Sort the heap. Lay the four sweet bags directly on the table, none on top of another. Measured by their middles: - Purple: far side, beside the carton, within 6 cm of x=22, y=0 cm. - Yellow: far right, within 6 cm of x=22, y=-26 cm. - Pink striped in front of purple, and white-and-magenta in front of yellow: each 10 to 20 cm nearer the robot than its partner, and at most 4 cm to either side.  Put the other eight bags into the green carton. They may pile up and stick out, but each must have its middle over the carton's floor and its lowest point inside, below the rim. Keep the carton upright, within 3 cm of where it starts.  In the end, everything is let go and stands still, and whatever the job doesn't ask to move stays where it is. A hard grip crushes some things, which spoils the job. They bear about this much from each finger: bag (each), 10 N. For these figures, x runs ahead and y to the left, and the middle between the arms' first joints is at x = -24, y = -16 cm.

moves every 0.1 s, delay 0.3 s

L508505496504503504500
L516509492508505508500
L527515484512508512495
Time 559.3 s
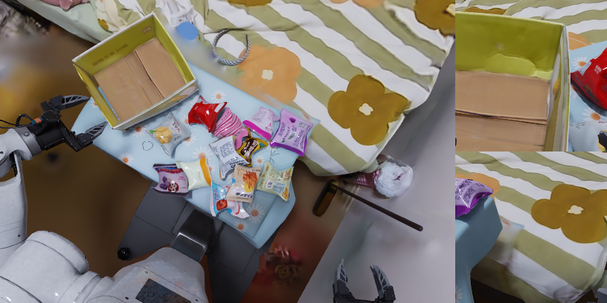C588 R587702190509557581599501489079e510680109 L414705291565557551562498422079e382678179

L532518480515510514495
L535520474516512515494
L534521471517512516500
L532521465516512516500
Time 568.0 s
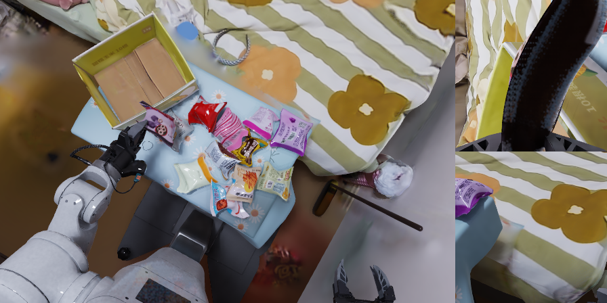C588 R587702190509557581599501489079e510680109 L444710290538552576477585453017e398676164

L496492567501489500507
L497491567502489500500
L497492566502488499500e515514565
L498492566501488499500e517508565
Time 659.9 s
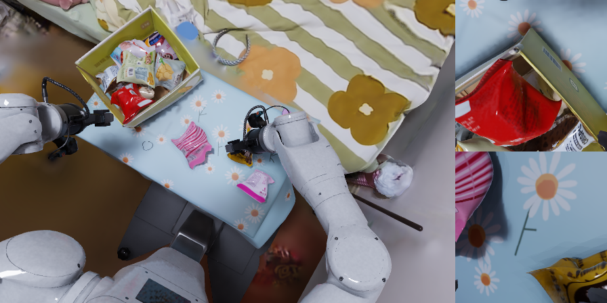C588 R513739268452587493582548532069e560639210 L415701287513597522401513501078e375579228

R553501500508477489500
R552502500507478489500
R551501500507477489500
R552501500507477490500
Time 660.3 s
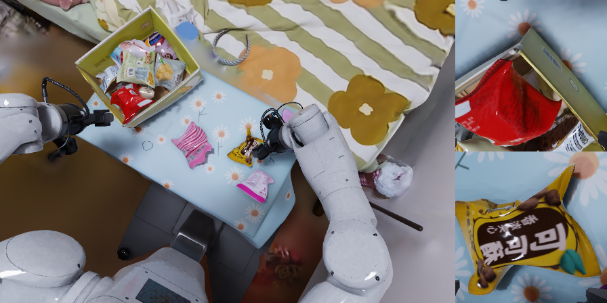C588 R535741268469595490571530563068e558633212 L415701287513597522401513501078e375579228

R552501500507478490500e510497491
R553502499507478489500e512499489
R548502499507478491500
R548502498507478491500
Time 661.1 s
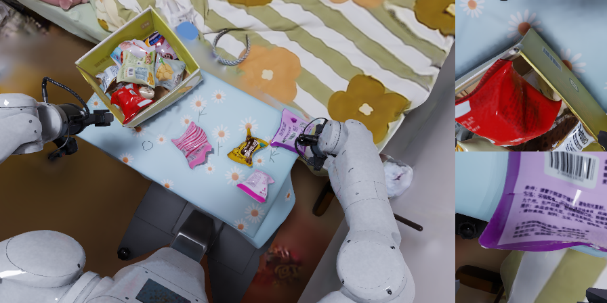C588 R572743267499600499524501597068e563628208 L415701287513597522401513501078e375579228

R500498501
hold
hold
hold
hold
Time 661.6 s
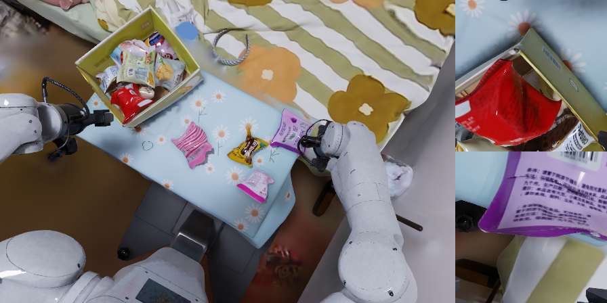C588 R573743267500600500522500597068e563629208 L415701287513597522401513501078e375579228

R501512500
R501523500
R498535499
R498539499
R496535499
R494529500
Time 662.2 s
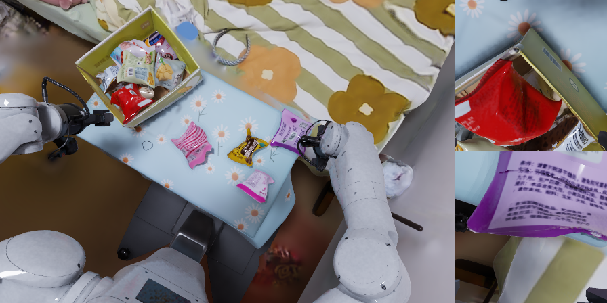C588 R574748268500600500523499597068e562632209 L415701287513597522401513501078e375579228

R490516504
R486507506
R483501510e494507502
R482501510e494507503
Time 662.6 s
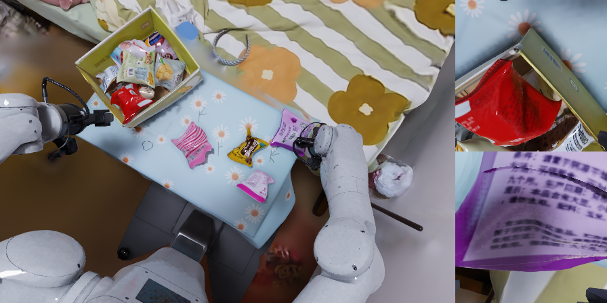C588 R573760268501600500523500597068e557643211 L415701287513597522401513501078e375579228

R475501513
R472501515
R469501517
R470501517
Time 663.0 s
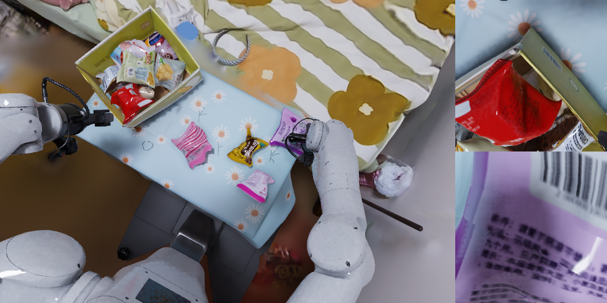C588 R567761272501600500523500597068e553646213 L415701287513597522401513501078e375579228

R470500517
R470500517
R470501517
R470501516
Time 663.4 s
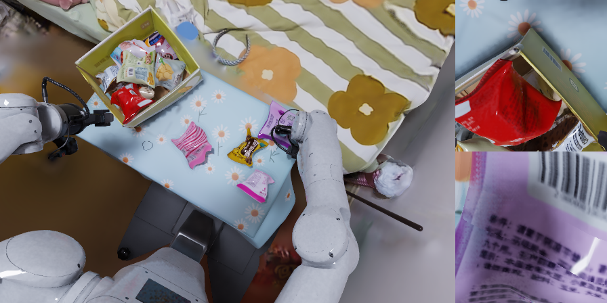C588 R557760278501600500523500597068e547648216 L415701287513597522401513501078e375579228

R469501516
R469501516
R480501510
R491502503
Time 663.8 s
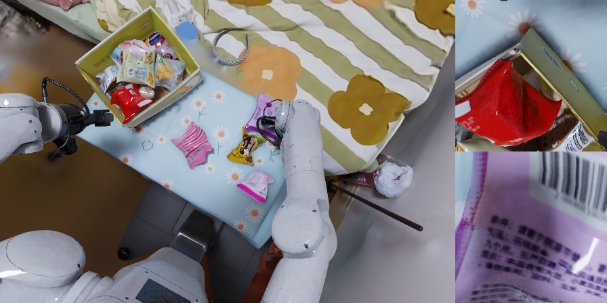C588 R545760286501600500523500597068e537652220 L415701287513597522401513501078e375579228

hold
R498501499
R497501499
R497501499
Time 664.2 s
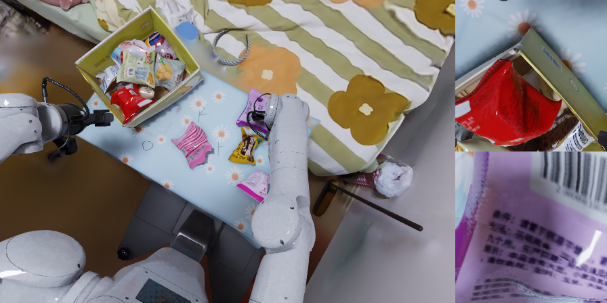C588 R541760288501600500523500597068e530655221 L415701287513597522401513501078e375579228

hold
hold
hold
hold
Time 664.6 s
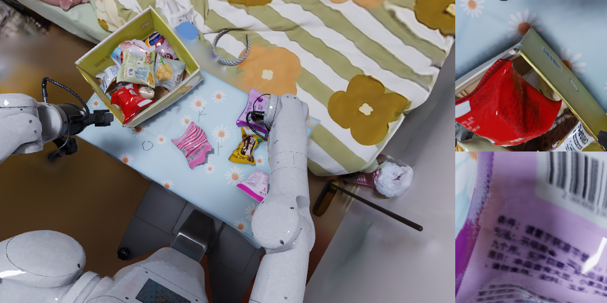C588 R540761288500600500522500597068e531655221 L415701287513597522401513501078e375579228

R502499502502501500495
R503499503504501500495
R504499503504500501494
R503499503504500501494
R502499503504500500494
R502499503504499500494
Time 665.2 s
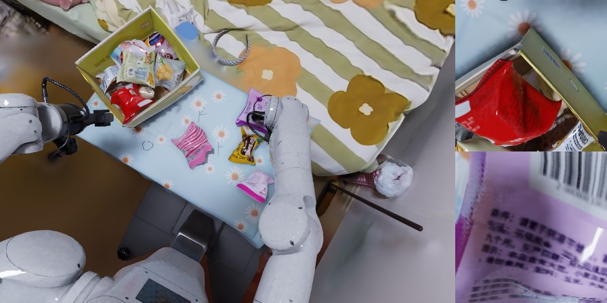C588 R541761289500600504523496597062e534653221 L415701287513597522401513501078e375579228

R503499503504499500494
R504500503504500500494
R503500503504500500494
R503500503504500500494
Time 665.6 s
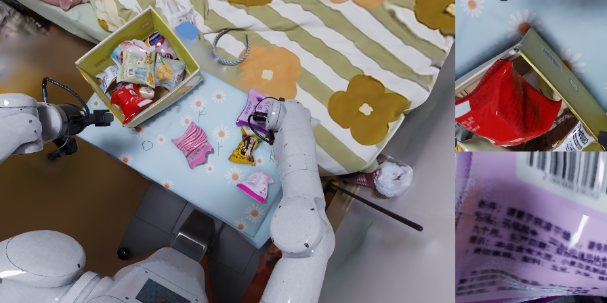C588 R542760291500599510523490597054e539650220 L415701287513597522401513501078e375579228

R499499503503500500494
R495499504503500500494
R486499505502499501494
R480500504500499502494
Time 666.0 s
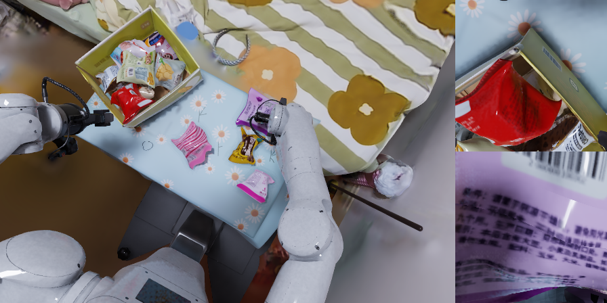C588 R542760292500599516523485596045e542649219 L415701287513597522401513501078e375579228

R473499506500499503500
R469500507501499503500
R468500507501499503500
R467501506501499504500
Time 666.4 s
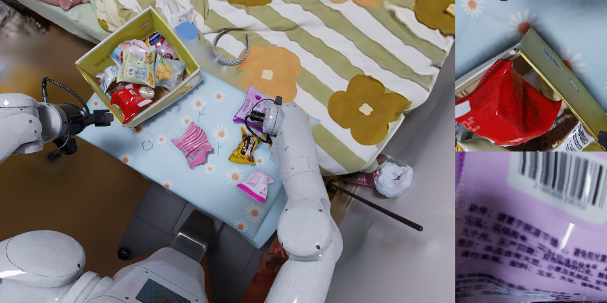C588 R537760294498598518523483596038e541649220 L415701287513597522401513501079e375579228

R468501506501499504500
R470500506500500503500
R469500507500500503500
R468500507501499504500e486511501
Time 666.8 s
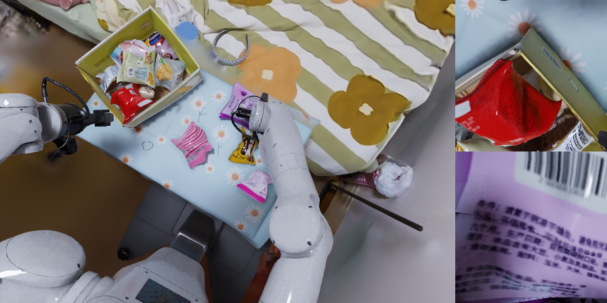C588 R524760297492598519523483596037e536650221 L415701287513597522401513501079e375579228

R468501506501499504500e487511500
R466501506500500505500
R478501503
R492501500
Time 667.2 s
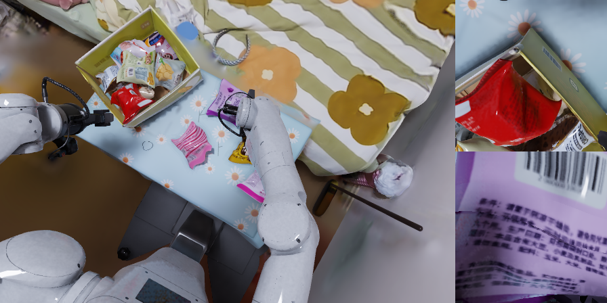C588 R514759300489597520523483596037e531652222 L415701287513597522401513501079e375579228

R500501499
hold
hold
hold
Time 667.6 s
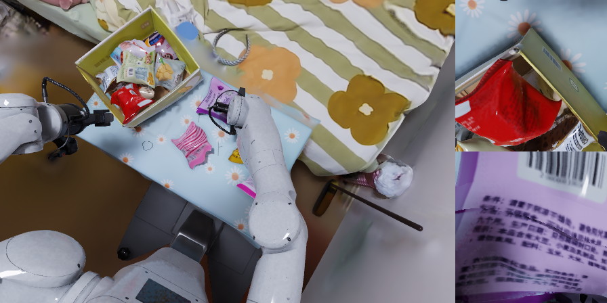C588 R507759301486597520523483596037e529653222 L415701287513597522401513501079e375579228

R508493498
R517485496
R518475493501492499513
R511470490502484499513
R507476486501477498523
R510485483501475498516
R510490481501475498515e520486493
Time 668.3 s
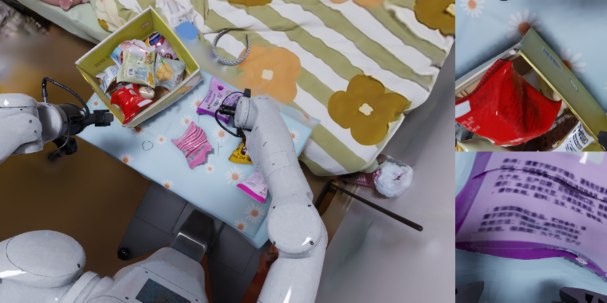C588 R511752297484597519512483598049e538647221 L415701287513597522401513501079e375579228

R511491481501475497507
R507490482501475498500
R508490482501474498500
R510490482501475498500
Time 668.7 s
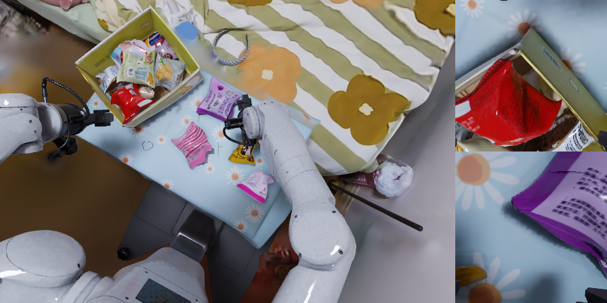C588 R514747290480597514475481595071e546638219 L415701287513597522401513501079e375579228

R511491482501475498500
R510491482501475498500e513490492
R510491481501475497500e514492491
R507490482501475498500
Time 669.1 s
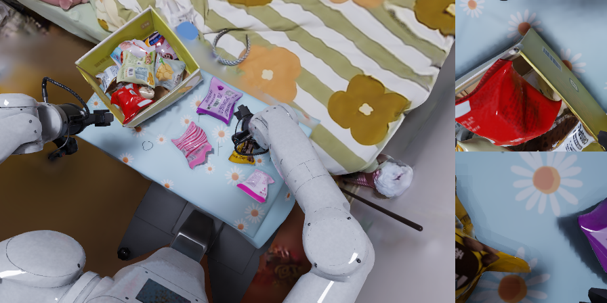C588 R517743282478597507441481579071e551633217 L415701287513597522401513501079e375579228

R506490482501475499500
R509490482501475498500
R510491481501475498500
R506494489501486499500
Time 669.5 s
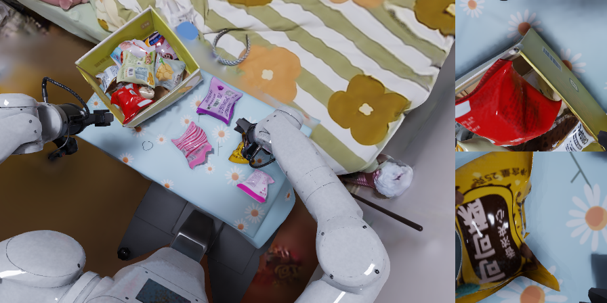C588 R520740275479598501416482551071e555629215 L415701287513597522401513501079e375579228

R503498496500497499500e504501496
Re502504498
hold
hold
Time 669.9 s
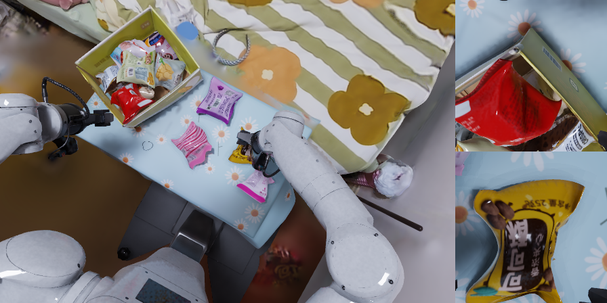C588 R522738270481598498407483532071e558625213 L415701287513597522401513501079e375579228

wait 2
R498513500
R496526500499499500500
R493535498
R492538497
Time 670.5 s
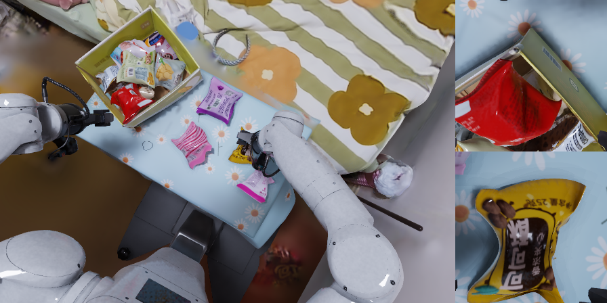C588 R522739271482598498407483531071e557628213 L415701287513597522401513501079e375579228

R493532497
R494525498e494523500
R496518500e496518499
R494516499
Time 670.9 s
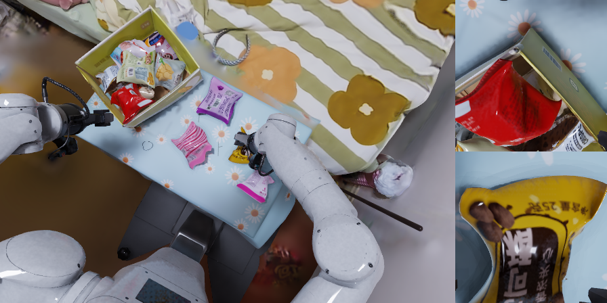C588 R520752270481598497406483531071e554636215 L415701287513597522401513501079e375579228

R496509500500500501495
R497503500500500500495
R499500501500500500494
R499500501500500500494
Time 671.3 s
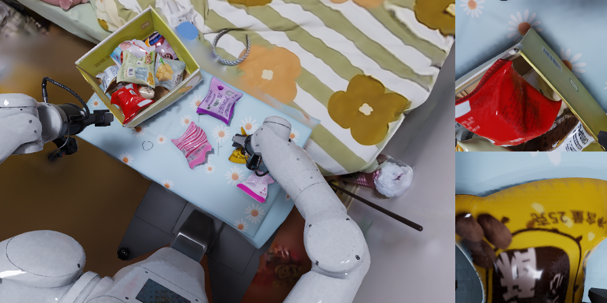C588 R519758270481598497406483531069e552642215 L415701287513597522401513501079e375579228

R499500501500500500494
R499500500500500500494
R499500500500500500494
R500500500500500500494
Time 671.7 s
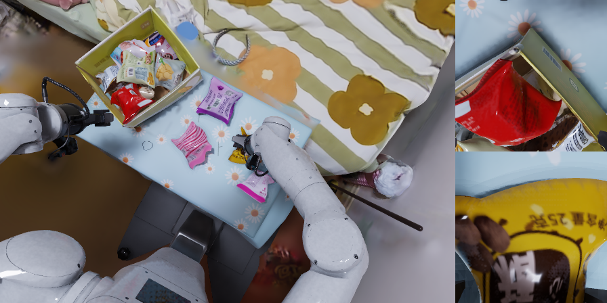C588 R519758270481598497406483531061e552642215 L415701287513597522401513501079e375579228

R500500500500500500494
R500500500500500500494
R499500500500500500494
R500500500500500500494
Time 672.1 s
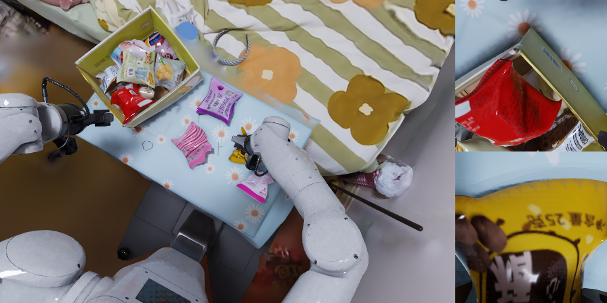C588 R519758270481598497406483531053e552642215 L415701287513597522401513501079e375579228

R500500500500500500494
R500500500500500500494
R500500500500500500495
R500500500500500500495
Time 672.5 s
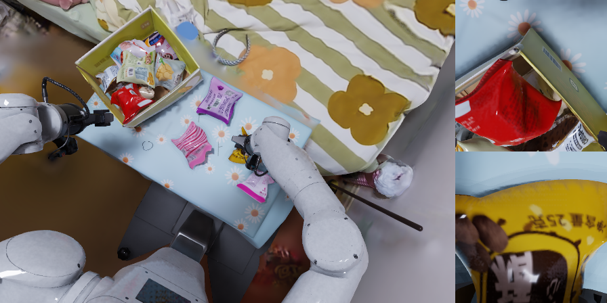C588 R519758270481598497406483531049e552642215 L415701287513597522401513501079e375579228

R500491500500500500507
R500481500
R501469503
R502462503
R502474503
